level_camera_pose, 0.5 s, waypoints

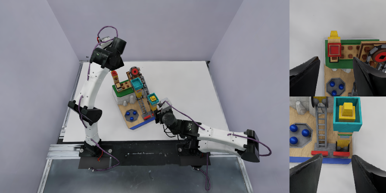R 90 772 361, -42 35 84, 89 -3 46, 45. L -175 613 566, -30 66 69, 89 -7 45, 56. Camera 950, 1 86 51, 100 -1 0
R523693340458535584589497546045 L456653391470566569589493545056

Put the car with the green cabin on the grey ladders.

R523712349456523587589499545046 L456653391470566569589493545055
